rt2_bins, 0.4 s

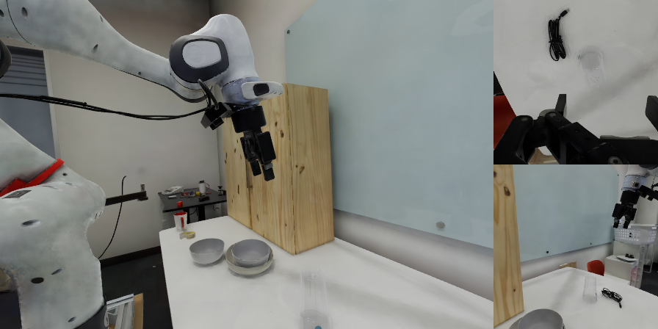R 398 -71 445, 23 1 -97, 19 98 5, 80. Camera 153 -476 498, 45 89 -5, 89 -45 -6

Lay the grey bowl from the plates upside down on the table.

0 134 155 101 136 130 115 38
